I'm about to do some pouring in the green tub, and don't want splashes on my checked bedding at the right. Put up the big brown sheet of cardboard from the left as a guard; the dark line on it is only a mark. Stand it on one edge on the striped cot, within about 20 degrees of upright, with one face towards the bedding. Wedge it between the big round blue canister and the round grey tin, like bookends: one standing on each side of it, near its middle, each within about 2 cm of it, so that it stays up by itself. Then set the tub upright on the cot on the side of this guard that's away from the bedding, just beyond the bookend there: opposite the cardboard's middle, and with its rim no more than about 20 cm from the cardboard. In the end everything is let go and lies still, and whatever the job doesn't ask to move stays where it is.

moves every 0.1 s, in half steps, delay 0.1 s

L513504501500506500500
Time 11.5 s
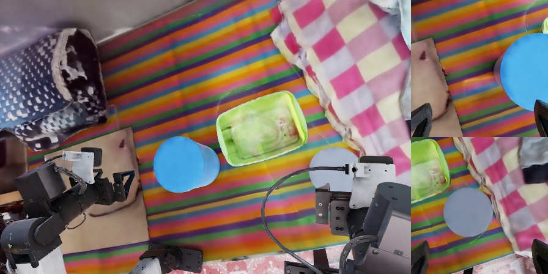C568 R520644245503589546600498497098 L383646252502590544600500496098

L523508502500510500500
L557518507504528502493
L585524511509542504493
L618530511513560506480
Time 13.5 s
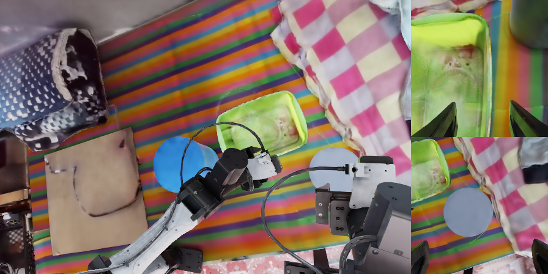C568 R520644245503589546600498497098 L472693263547579538536522409051

L507508499
L507502499
L507502499
L507502499
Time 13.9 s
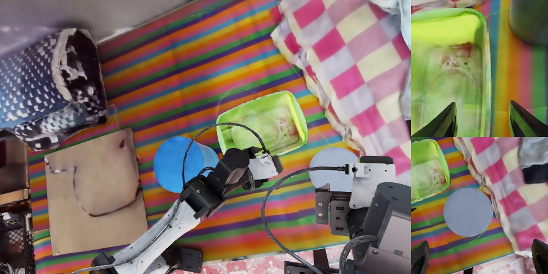C568 R520644245503589546600498497098 L472694263547579538535523409051

L507502499
L505502498
L504502500
hold
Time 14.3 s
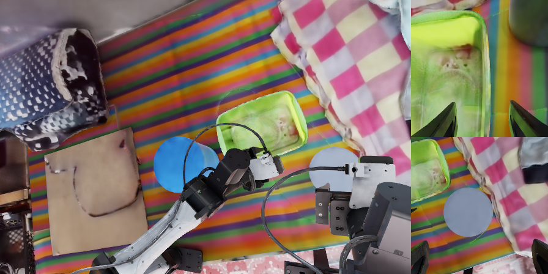C568 R520644245503589546600498497098 L472694263548579538534524409051

hold
hold
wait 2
L505508504
L510520507
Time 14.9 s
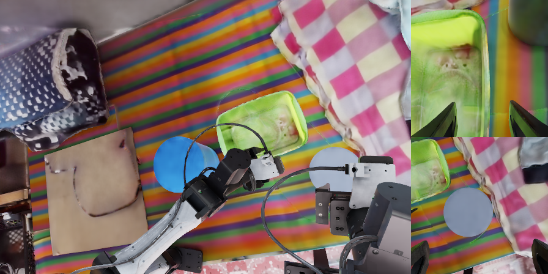C568 R520644245503589546600498497098 L473694263548579539534524409051

L510548511498502499500
L508568515
L500570509
L496558505495502502500
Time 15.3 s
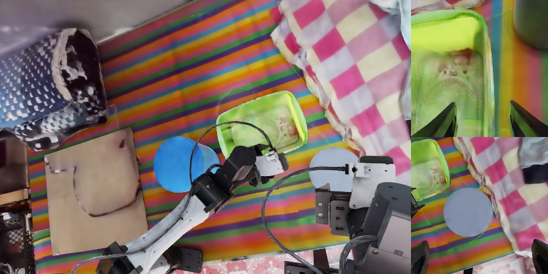C568 R520644245503589546600498497098 L476703265549578539533525409051

L496530503
L497512501
L496504500
L496504500
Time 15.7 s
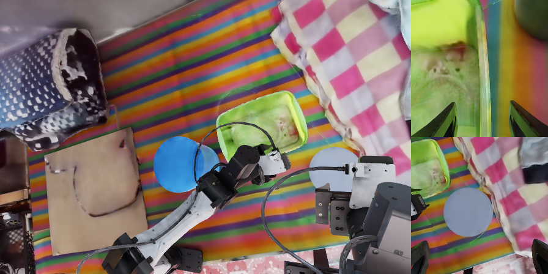C568 R520644245503589546600498497098 L476706266548579539533525409051

L496504500
L494504499
L495502502498500499460
L496500503498500499460
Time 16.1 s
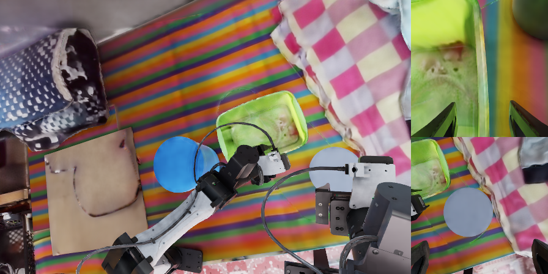C568 R520644245503589546600498497098 L475707265549579538532524408029

L499498502500500500472
L500500500500500500489
hold
hold
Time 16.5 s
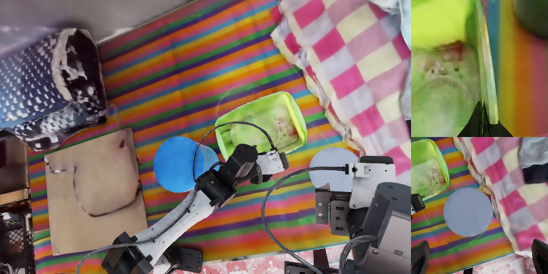C568 R520644245503589546600498497098 L475707266549579537532524408003

hold
L500486500
L499474502
L490450522500496500499
L480426543501494498499
L465422570506490496499
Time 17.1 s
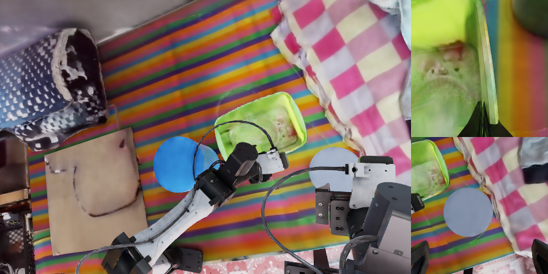C568 R520644245503589546600498497098 L473706266547582534532520407003

L458420593511486494499
L471428586514490493499
L485442566514494493499
L498464537509500495499
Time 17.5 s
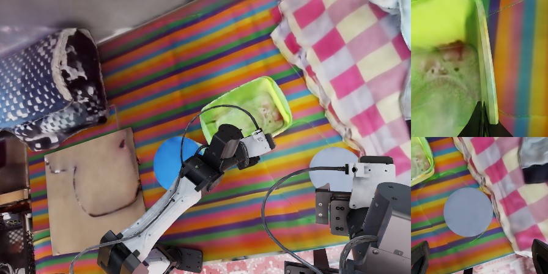C568 R520644245503589546600498497098 L466698278545580539540521411003

L506474520508502497499
L509472518508502497499
L509468519508502497499
L509468519508502497499
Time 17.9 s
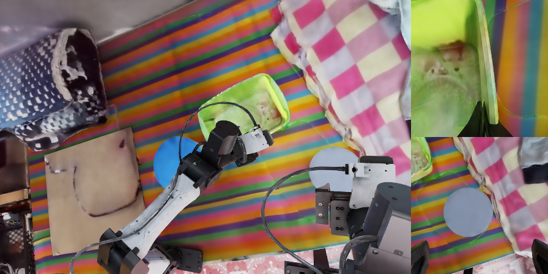C568 R520644245503589546600498497098 L465699278544581538540520411003

L509468519511502496499
L506474516508502497499
L502482510505500498499
L501484507
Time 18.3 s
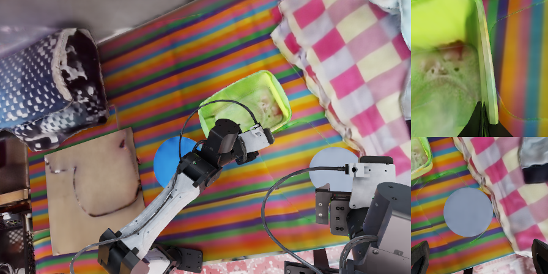C568 R520644245503589546600498497098 L466696280545580540539522411003

L501492503
L499494502
L499494502
L499494502
L499494502
L499494502
L499494502
L499494502
L500496500
L500496500
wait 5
L493496510
L486494520500496500499
L464492549502488501499
L445496569500482500499
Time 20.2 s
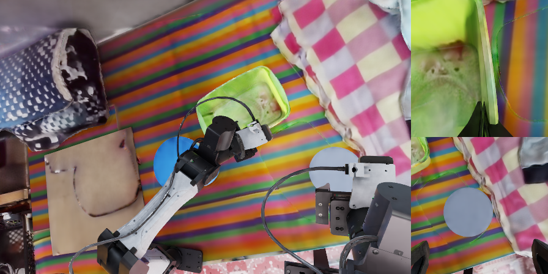C568 R520644245503589546600498497098 L464693284545578543542524413003

L421504584497472501499
L407520589494464504499
L396534584489454504499
L390538579489446504499
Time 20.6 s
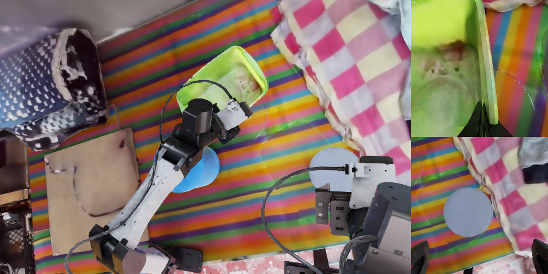C568 R520644245503589546600498497098 L450688299538576553557526422003

L382540573488438503499
L376540570488434501499
L370548565490430502499
L367556561490426502499
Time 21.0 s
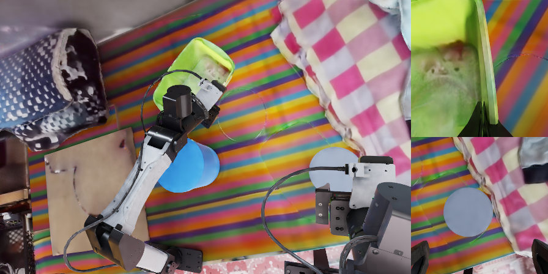C568 R520644245503589546600498497098 L431688311520576562579525444003

L365560558490424502499
L364560555490424502499
L359556551490426502499
L357552550491428500499
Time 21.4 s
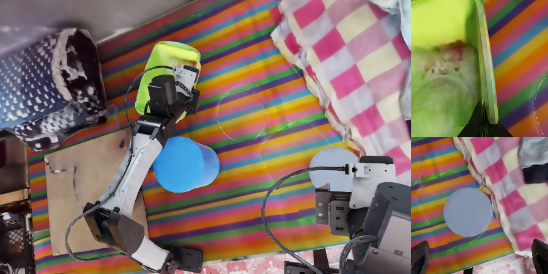C568 R520644245503589546600498497098 L410692321497577564594524475003

L363550548493434501499
L370550545493438501499
L396562533493450501499
L417574525495458502499
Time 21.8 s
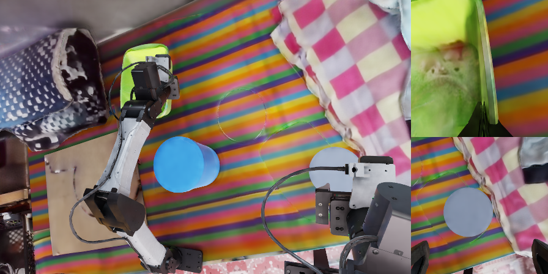C568 R520644245503589546600498497098 L389694330478577560597523505003

L447584510492472503499
L465588504490480502499
L480580500492488503499
L486572498492490503499
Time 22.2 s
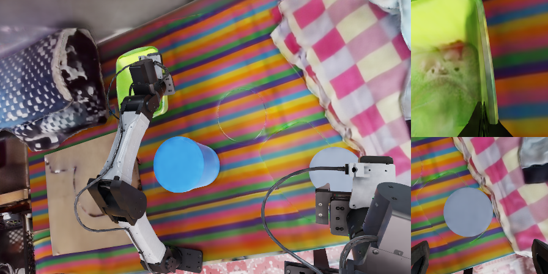C568 R520644245503589546600498497098 L384700333473577558596523514003

L488564492489492504499
L489564486488492503499
L489562486488494503499
L489560486488494503499
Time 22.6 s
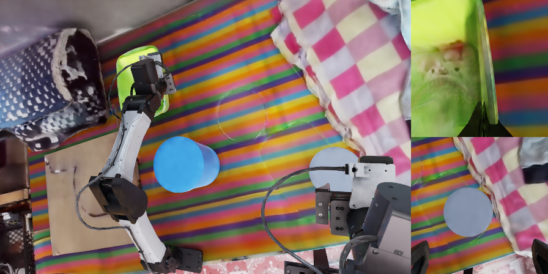C568 R520644245503589546600498497098 L383701333472576559596523516003

L489560486488494503499
L490560484488494503499
L492554485488494503499
L493538488492496503499
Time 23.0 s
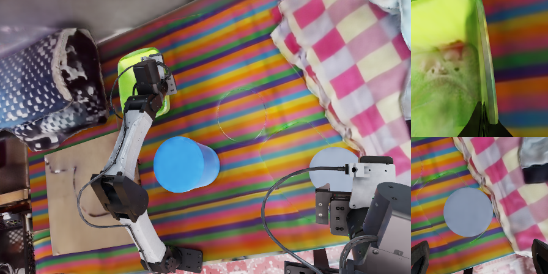C568 R520644245503589546600498497098 L383706332471578556596524516003

L495520491
L498506495
L500506496
L500506496
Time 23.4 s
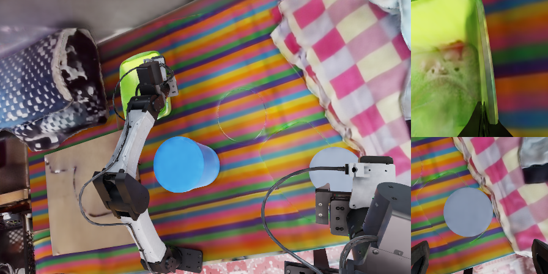C568 R520644245503589546600498497098 L382707332469578555595525517003

L500506496
L500506496
L500504496
L500504496
L500504496
L502504496
L502504496
L500504496
L502504496
L501504498
L501504498
L503504499
L503504499
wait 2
L503504499498500499540
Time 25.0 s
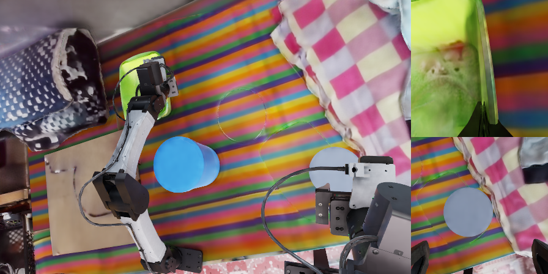C568 R520644245503589546600498497098 L382707332469578555595525518003

L501502498498500499540
L502496505503502499526
L501490512505502498505
L502492510
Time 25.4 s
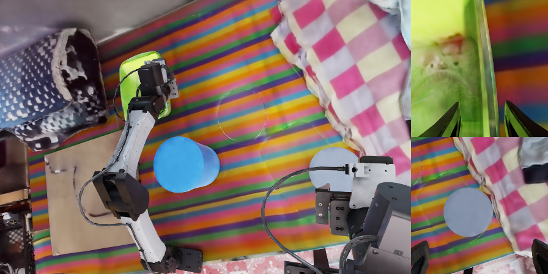C568 R520644245503589546600498497098 L382709330469579553595526517045

L503492508
L503492508
L501494507
L505482504
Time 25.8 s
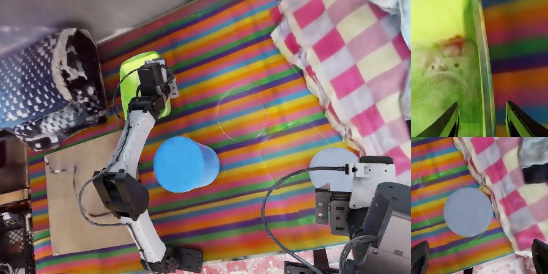C568 R520644245503589546600498497098 L382709331469579553595526517045

L507470503
L516436499
L526398501
L532374506510498498500
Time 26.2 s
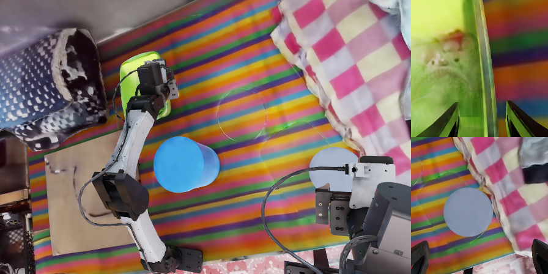C568 R520644245503589546600498497098 L382707328469582548595527515045

L536358508513496495500
L534380485509486485500
L526404464506476474500
L515438430495458458500
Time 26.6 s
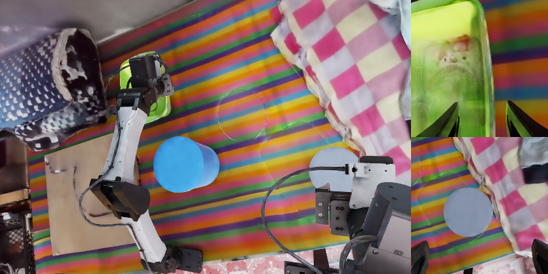C568 R520644245503589546600498497098 L384697324471586542595524519045

L508448413492446447500
L503446395490436440514
L494450380485430438514
L498464362477428436517
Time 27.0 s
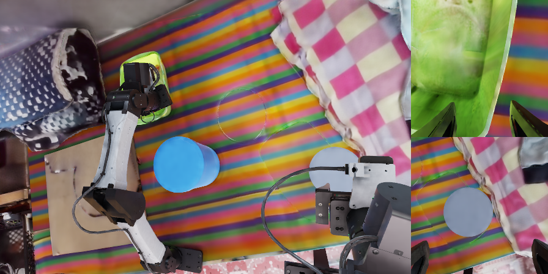C568 R520644245503589546600498497098 L384696306484597520590506544059

L509478358475430435511
L517492364471430435506
L518496372470430437500
L519496385470430437500
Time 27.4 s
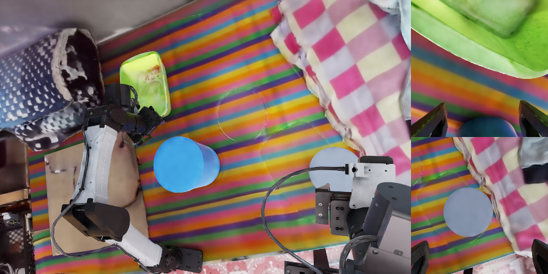C568 R520644245503589546600498497098 L382698282511599499567494574070

L519492394468430436500
L522488411469430439500
L525488423471430440500
L534498441476438447500
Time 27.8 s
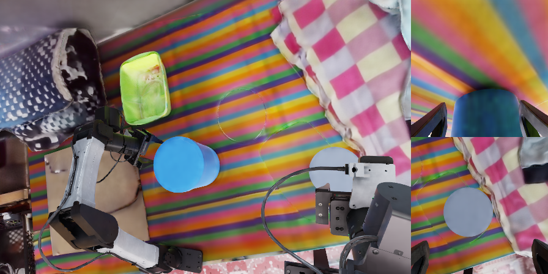C568 R520644245503589546600498497098 L381703265543590487533497594070

L541508455482446454500
L541510478490462469500
L536504490498476481500
L524490500501486489500
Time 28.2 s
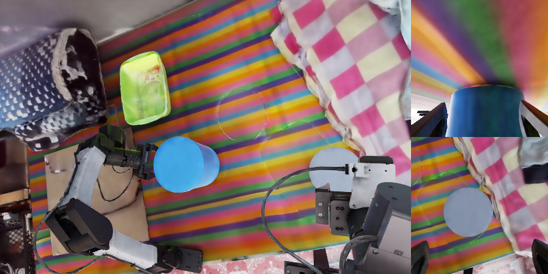C568 R520644245503589546600498497098 L385709258560579490512503599070

L515482501503492495500
L510478502504494497500
L508478502
L508478502
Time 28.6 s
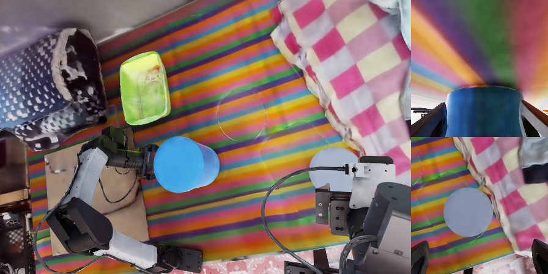C568 R520644245503589546600498497098 L386709258562578491510504599070

L508478502
L506482501
L506488501
L505496498
